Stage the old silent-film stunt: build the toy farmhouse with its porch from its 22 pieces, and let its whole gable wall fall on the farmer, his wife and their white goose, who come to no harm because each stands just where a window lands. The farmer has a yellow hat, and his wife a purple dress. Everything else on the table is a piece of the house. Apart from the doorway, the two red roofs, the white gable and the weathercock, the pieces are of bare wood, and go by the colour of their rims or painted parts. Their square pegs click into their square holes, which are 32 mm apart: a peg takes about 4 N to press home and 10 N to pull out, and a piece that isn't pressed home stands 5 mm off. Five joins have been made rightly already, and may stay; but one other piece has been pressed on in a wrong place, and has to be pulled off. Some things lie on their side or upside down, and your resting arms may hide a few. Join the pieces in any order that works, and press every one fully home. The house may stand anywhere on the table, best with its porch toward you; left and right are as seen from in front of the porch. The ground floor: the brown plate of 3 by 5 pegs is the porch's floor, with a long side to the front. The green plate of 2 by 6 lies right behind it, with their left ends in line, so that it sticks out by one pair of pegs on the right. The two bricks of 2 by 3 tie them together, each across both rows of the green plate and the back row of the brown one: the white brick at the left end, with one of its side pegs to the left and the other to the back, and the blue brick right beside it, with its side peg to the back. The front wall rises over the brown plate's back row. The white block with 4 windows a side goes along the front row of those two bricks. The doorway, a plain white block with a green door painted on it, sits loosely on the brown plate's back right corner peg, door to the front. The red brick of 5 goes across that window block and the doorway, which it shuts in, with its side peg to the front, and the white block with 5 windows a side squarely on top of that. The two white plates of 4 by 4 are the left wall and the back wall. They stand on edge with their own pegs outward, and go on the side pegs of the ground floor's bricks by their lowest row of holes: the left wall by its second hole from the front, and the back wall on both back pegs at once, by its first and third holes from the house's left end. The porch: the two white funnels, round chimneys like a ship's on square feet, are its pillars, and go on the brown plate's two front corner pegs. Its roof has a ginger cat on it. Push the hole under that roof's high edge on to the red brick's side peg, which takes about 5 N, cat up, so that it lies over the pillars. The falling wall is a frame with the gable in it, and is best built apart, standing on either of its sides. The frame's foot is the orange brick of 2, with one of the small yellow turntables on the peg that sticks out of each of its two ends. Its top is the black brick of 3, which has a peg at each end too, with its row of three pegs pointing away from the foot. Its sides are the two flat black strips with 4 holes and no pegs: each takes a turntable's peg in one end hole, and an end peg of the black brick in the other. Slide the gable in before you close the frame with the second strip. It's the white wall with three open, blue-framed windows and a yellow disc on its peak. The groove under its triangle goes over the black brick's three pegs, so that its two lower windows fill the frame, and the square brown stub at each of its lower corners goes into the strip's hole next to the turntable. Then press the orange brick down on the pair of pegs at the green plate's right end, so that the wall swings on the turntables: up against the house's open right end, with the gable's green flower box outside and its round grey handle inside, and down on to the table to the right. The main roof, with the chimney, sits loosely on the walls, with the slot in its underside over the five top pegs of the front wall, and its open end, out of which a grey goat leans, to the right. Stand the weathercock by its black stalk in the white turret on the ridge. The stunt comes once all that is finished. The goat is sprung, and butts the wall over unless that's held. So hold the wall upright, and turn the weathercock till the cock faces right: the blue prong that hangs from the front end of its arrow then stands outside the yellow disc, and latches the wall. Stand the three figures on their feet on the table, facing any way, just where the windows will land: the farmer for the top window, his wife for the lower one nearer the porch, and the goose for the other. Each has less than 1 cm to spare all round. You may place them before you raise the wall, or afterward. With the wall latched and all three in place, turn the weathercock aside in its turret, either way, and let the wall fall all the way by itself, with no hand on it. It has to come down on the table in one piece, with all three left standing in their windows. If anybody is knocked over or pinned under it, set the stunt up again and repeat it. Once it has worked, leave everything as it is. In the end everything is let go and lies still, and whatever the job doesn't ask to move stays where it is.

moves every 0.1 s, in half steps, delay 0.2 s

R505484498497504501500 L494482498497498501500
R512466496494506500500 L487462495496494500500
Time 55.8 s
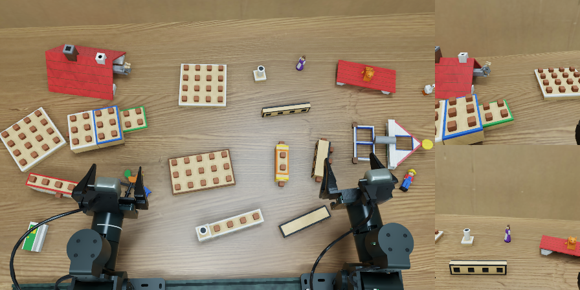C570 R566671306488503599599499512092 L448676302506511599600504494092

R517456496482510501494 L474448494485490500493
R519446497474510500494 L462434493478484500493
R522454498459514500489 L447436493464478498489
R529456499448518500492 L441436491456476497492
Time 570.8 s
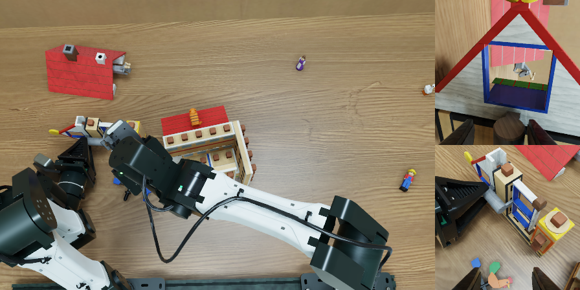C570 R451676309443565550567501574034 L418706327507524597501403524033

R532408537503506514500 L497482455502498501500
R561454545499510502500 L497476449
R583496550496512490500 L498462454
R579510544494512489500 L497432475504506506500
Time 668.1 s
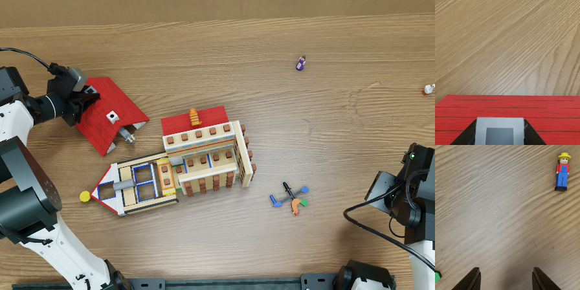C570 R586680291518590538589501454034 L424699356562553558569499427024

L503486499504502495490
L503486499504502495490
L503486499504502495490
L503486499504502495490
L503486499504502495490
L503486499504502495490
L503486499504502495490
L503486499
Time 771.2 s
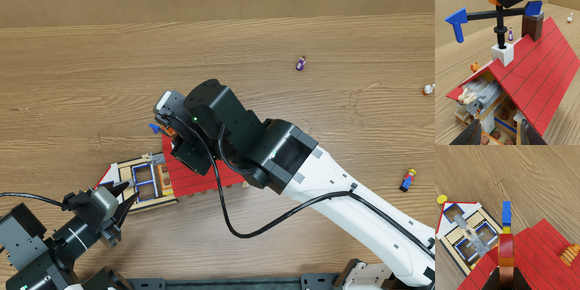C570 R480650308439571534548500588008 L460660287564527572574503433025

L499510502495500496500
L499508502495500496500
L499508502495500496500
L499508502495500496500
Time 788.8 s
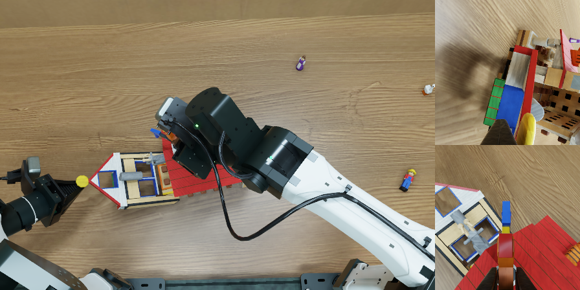C570 R479655308438571534548500588013 L428688296558559556547419536000

L569432516500492489500
L577446508498492484500
L558464502496492483500
L558468501495492481500
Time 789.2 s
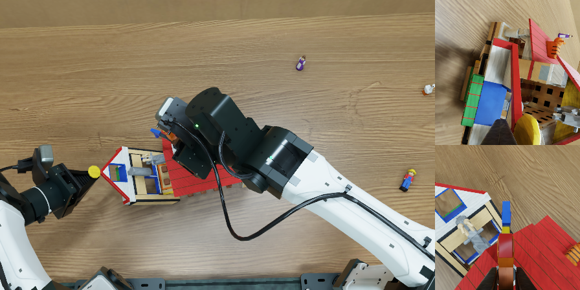C570 R479655308438571534548500588013 L438678299558558557548419534000

L562464507500494480500
L567464506501494483500
L563470505498490484500
L558476502496490483500
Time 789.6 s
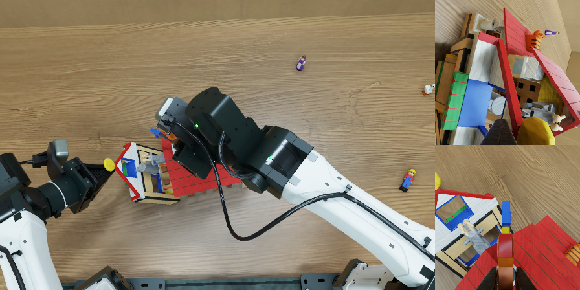C570 R479655308438571534548500588013 L447674301560555558545417532000

L554480501494490484500
L549486501491490485500
L544490503490488487500
L528496501489488489500
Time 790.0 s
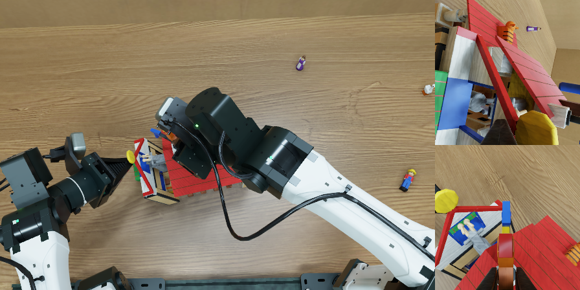C570 R479655308438571534548500588013 L457669303563549561542413527000

L524496499491488490500
L522496500494490493500
L522496500495492496500
L513498501495492496500
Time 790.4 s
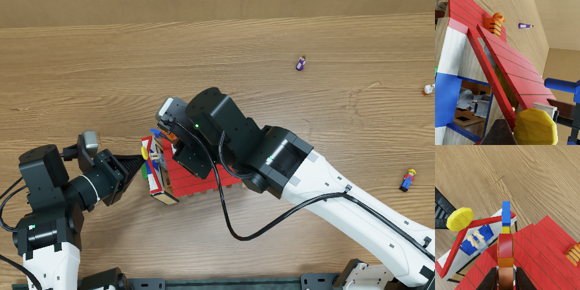C570 R479655308438571534548500588013 L463668304564547561537412529000

L511500500497492497500
L513498501498492499500
L507504503496494498500
L500510504493496497500
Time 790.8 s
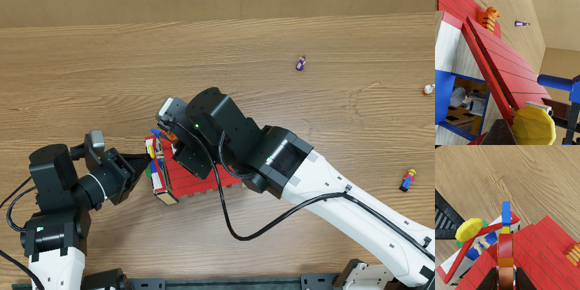C570 R479655308438571534548500588013 L466667304564546561535411530000

L496514505493498497500
L497510503
L497506501
hold
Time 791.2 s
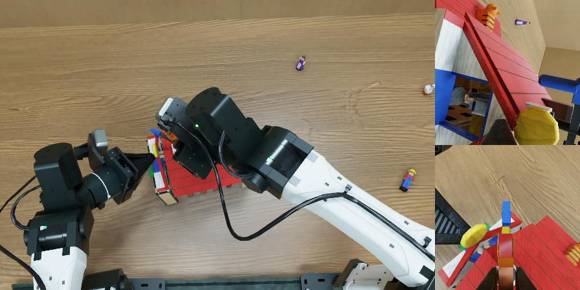C570 R479655308438571534548500588013 L467668305565547560534411532000

hold
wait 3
L503498499
L508498501
L512498503
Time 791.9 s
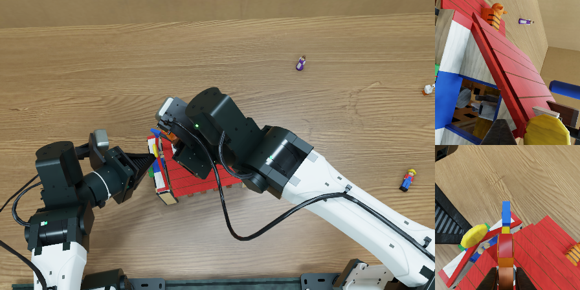C570 R479655308438571534548500588013 L467670305565547559534412533000

L514498504
L511498500
L506498500
hold
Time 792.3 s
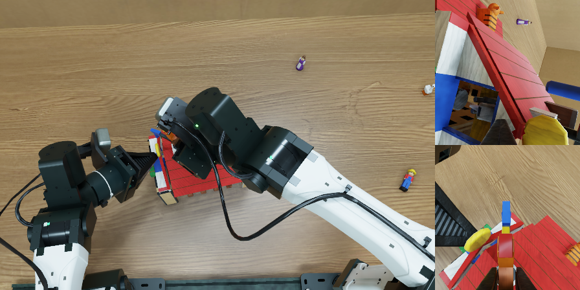C570 R479655308438571534548500588013 L468669306565546560534411532000

hold
hold
hold
hold
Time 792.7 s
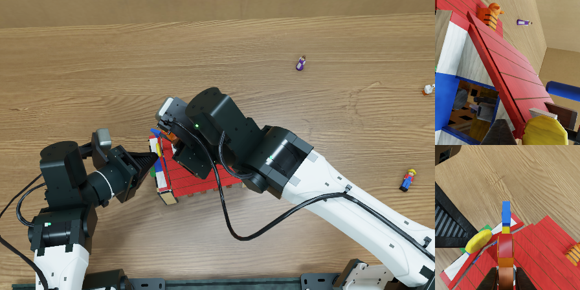C570 R479655308438571534548500588013 L468669306565547560533412533000

hold
hold
hold
hold
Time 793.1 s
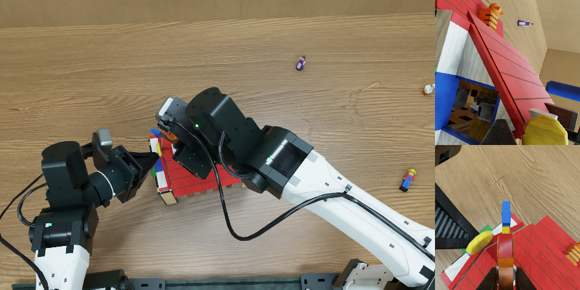C570 R479655308438571534548500588013 L469669306564547560533412533000

R499484502502494501500
R498468504505488504500
R498466504505478504500
R496468505504472506500
R494478500503464503500
R492482499503462503500
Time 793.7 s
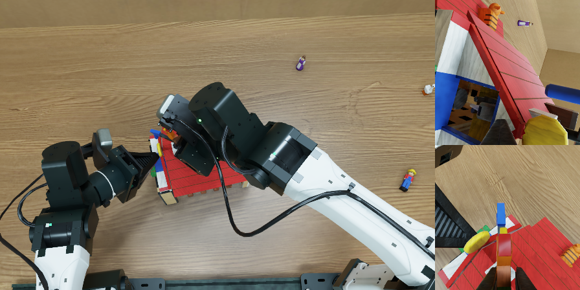C570 R480653309437571532545499589013 L469669306564547560533412533000

R492482499505460504500
R494480500507458505500
R494480500507458505500
R494480500507458505500
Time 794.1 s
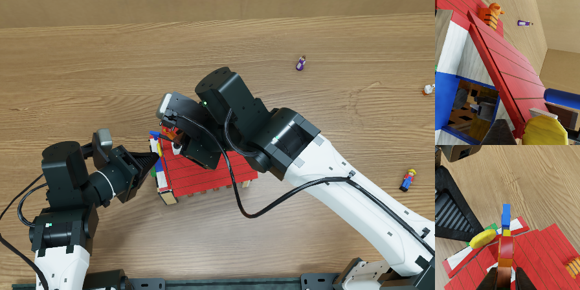C570 R480653309433571520529500596013 L469669306564547560533412533000

R494480500507458505500
R494480500508458508500
R494480500508458508500
R494480500508458508500
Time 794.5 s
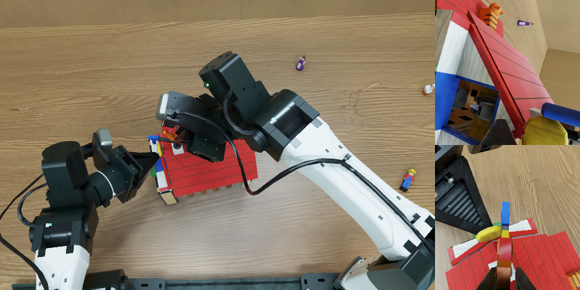C570 R480653309431572507511501599013 L469669306564547560533412533000

R494480500507458509500
R494480500507458509500
R494480500509460510500
R492480499508460512500
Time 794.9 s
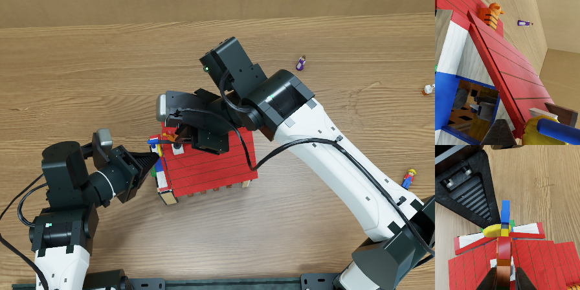C570 R480653309431572495493501600013 L469669306564547560533412533000

R493480497506466511500
R492480499505472513500
R491488496502482510500
R492492494501490507500
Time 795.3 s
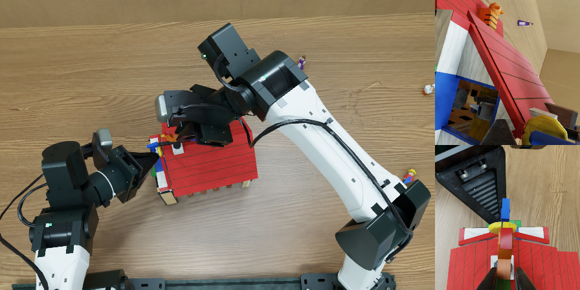C570 R480653309432572484477500597013 L469669306564547560533412533000

R492500492498494504500
R492504492
R492510492496496500500
R494510493
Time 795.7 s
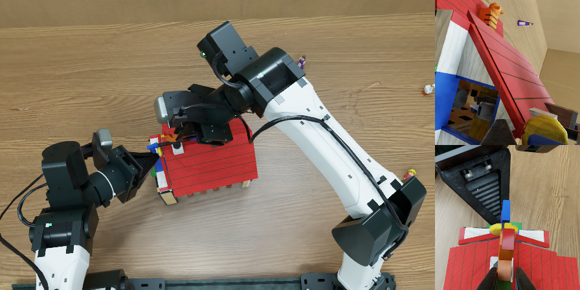C570 R480653309432571483474498596013 L469669306564547560533412533000

R494508493
R494508493
R494508493
R494508493
R494508493
R496508494
R496504494
R498498495
R498496495
R496496494
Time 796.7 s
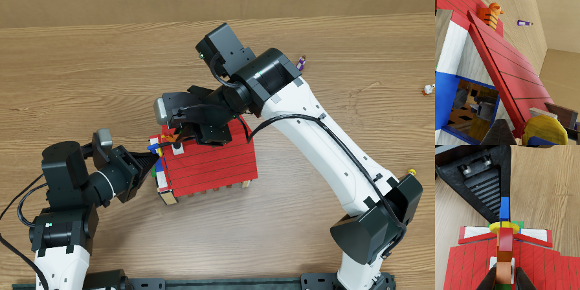C570 R480655309433572481473500596013 L469669306564547560533412533000

R498496495
R498496495
R496496494
R498496495
R498496495
R498496495
R496496494
R498496495
R498496495
R498496495
R498496495
R498496495
R498496495
R498498495
R497498497
hold
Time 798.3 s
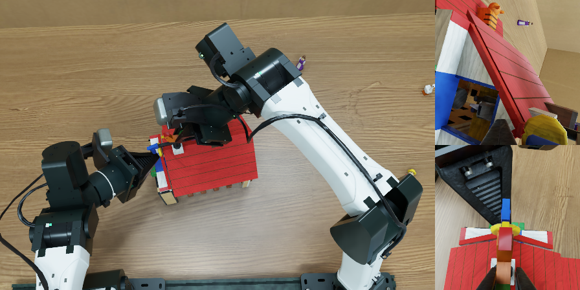C570 R480655309433571481473500596013 L469669306564547560533412533000

hold
L497476497508500501500
L497450492516500502500
L491450490514500502500
L486466488508498501500
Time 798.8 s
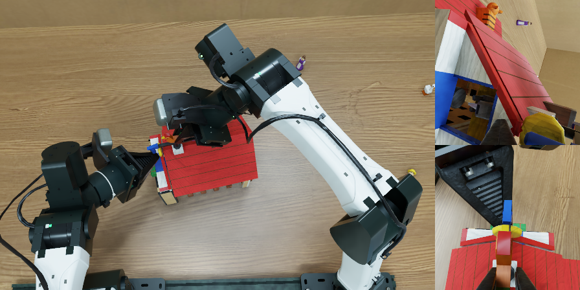C570 R479655309433571480472500596013 L469668305564546561534411531000

L485478489
L483480489
L484488491
L484496496
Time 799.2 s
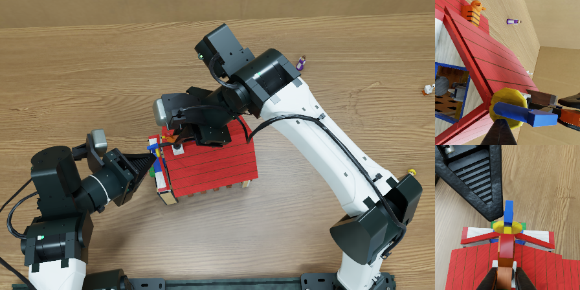C570 R479655308433571480472500596013 L468663303565544562534410527000

L487508499495498502500
L490516502493496501500
L489522506491496501500
L489526506489496500500
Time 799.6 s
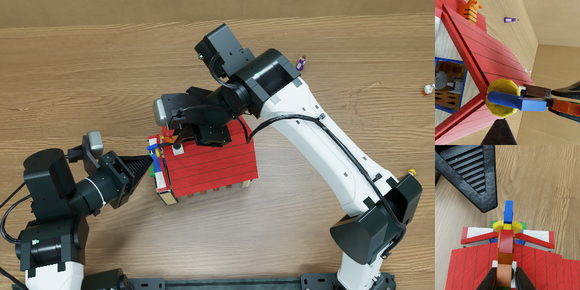C570 R479655308433571480472500596013 L467661301566543562534410526000

L489530506489496500500
L489534506487494499500
L490536504487494499500
L490534504487494499500
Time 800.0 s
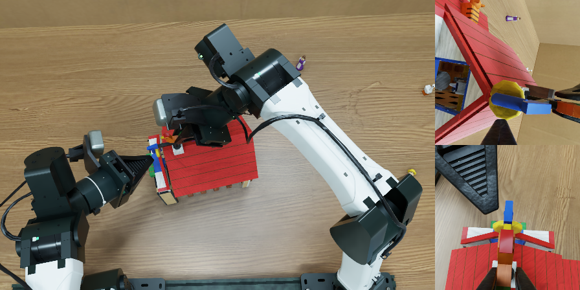C570 R479655308433571480472500596013 L467662302566544561535410527000

L490534502489494500500
L490532502489494500500
L491532501489494500500
L489530500489494500500
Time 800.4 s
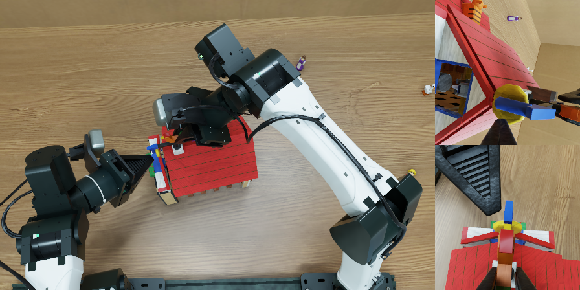C570 R479655308433571480472500596013 L467663302566544561534410527000

L491530501489494500500
L490532502489494500500
L491532501489494500500
L489532500489494500500
L489532500489494500500
L490532502487494499500
L490532502487494499500
L489530500489494500500
L489528500489494500500
L491530501489494500500
L491530501489494500500
L491530501489494500500
L489530500489494500500
L491530501489494500500
L490524502491494501500
L490524502491494501500
L490522502491494501500
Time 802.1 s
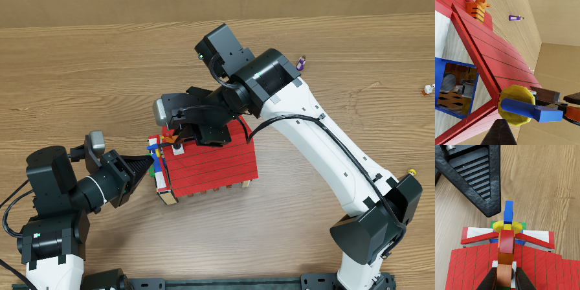C570 R479655308432571480472500596013 L467664302566544560534410528000

L491522501491494501500
L491520501493494501500
L491520501493494501500
R502500501500500500516 L491522501491494501500
R502500501500502500516 L490522502491494501500
R500500500500502500508 L490522502491494501500
L491522501491494501500
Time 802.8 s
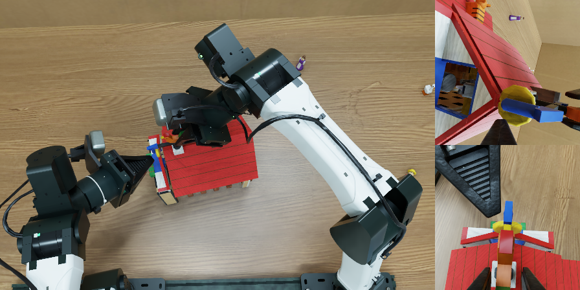C570 R479655309432571480472500596024 L467664302566544560534410528000

R503500497 L491520501493494501500
R503500497 L491520501493494501500
R503502497 L490522502491494501500
R503500497 L490522502491494501500
R503500497 L491522501491494501500
R503500497 L491520501493494501500
R503502497 L491520501493494501500
R503500497 L490522502491494501500
R503502497 L490522502491494501500
R503502497 L491522501491494501500
R503502497 L491520501493494501500
R503502497 L491520501493494501500
R503502497 L491522501491494501500
R503502497 L490522502491494501500
R503502497 L490522502491494501500
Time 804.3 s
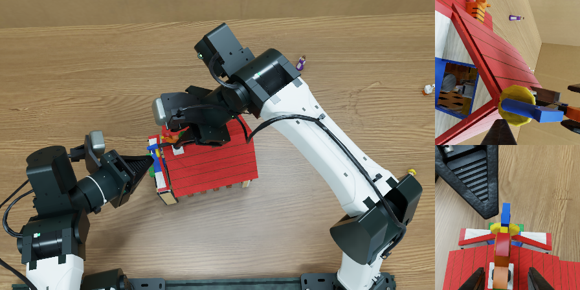C570 R479654309432571481472499596028 L467664302566544560534410528000

R503502497 L491522501491494501500
R503502497 L491520501493494501500
R503502497 L491520501491494501500
R503500497 L490522502491494501500
R503498499 L490522502491494501500
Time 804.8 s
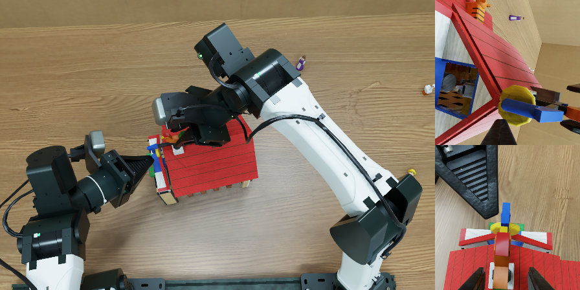C570 R479655309432571481473500596028 L467664302566544560534410528000

R503496499 L491520501493494501500
R503496499 L491520501493494501500
R503496499 L491522501491494501500
R503496499 L490522502491494501500
R503496499 L490522502491494501500
R503496499 L491520501491494501500
R503496499 L491520501493494501500
R514462502511500505500 L487494495501494503500
R528426505520500508500 L486468488509496504500
R533432509514500508500 L475464481510496506500
R527448518508498508500 L471456481513498510500
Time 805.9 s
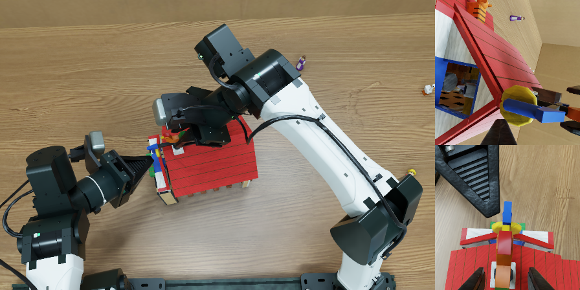C570 R480654308432571481473500596028 L467664302566545560534411530000

R535460525 L448484489506494522500
R537462526 L427510498499490534500
R537476537500504500500 L405526504500488552500
R536494543499512493500 L391542506498484566500
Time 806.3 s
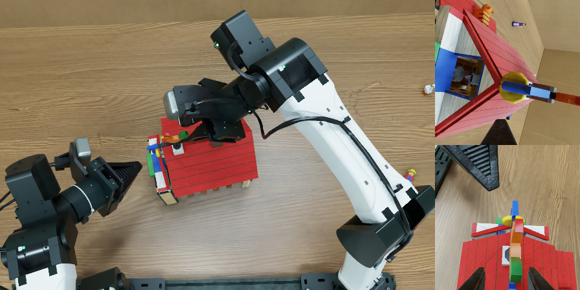C570 R485645308432571483473497596028 L463660298562546563536412530000

R541506547495526487500 L377550498495484580500
R547510548494536484500 L366556489486482585500
R560518560488554478500 L358556475476484590500
R571522569485568474500 L356554461469486589500
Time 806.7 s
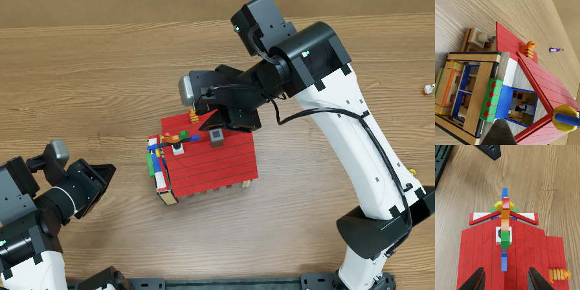C570 R492640312432572488480498598028 L446666298540564566557426536000

R580522573483580473500 L356546446462488586500
R587520573483584473500 L359540432454490583500
R592518571482588475500 L375530430452494573500
R594518570486590477500 L390522432454494563500
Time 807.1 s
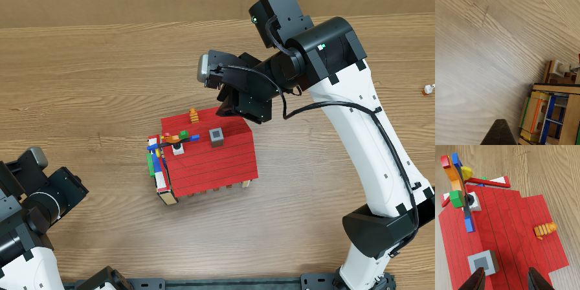C570 R501644321440580502511506599028 L427674293507581558577459548000

R592538580484590476500 L420526438459496546500
R588556585482590475500 L445536440463496530500
R583568591485586479500 L468528463475498518500
R578580598486584481500 L482524480486498507500
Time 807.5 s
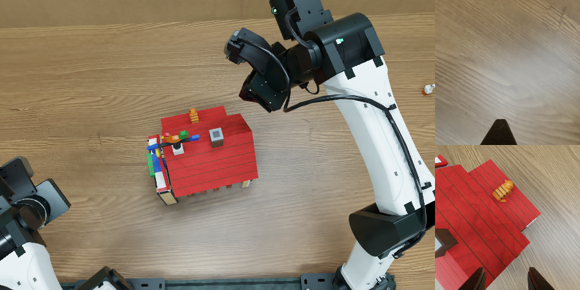C570 R513647331454587518552510585028 L414678286483589543584491553000

R573598604485580483500 L488516486490498502500
R570608607487576484500 L490516487491496501500
R571614605491574485505 L491516485491496501500
R572616602493574486505 L491514485492494503500
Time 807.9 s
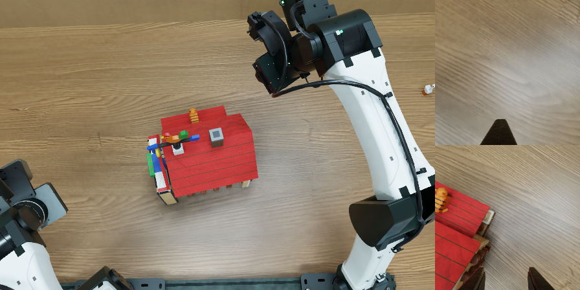C570 R522655345469590531581508558028 L412679284480590539585497552000

R580618594494574489505 L491514485493494501500
R583620591496574490500 L493514486493494501500
R589622583498576490500 L493514486493494501500
R593624578498576490500 L493514486493494501500
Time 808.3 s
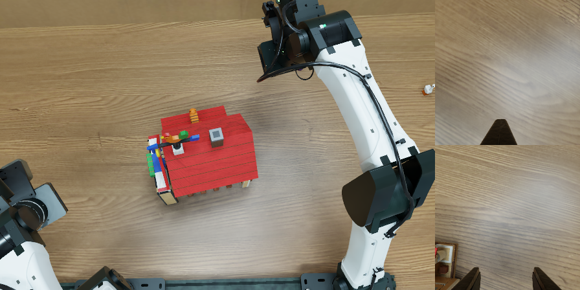C570 R530669360483590540596505528035 L412679284480590539585497552000

R599626570499576491500 L493514486493494501500
R602626567502578490500 L491514485493494501500
R599622554504572491505 L493514486493494501500
R595618546504566491505 L493514486493494501500
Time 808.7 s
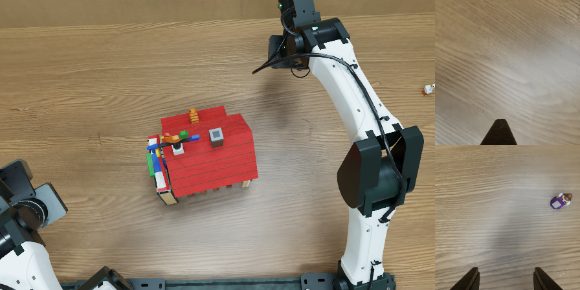C570 R540684373499589546600504494035 L412679284480590539585497552000

R582602532501552492500 L493514486493494501500
R572588526499542491500 L493514486493494501500
R554552527503528493500 L493514486493494501500
R539524531505520493500 L492512488493494501500
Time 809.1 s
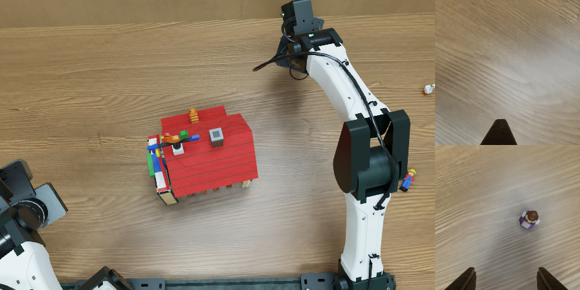C570 R550698381513587548594505466040 L412680284480590539585497552000

R524528514500512494500 L493508491495496502500
R513540499495506491500 L496504494
R515542495492504492500 L497504497
R519542495492504492500 L497504497
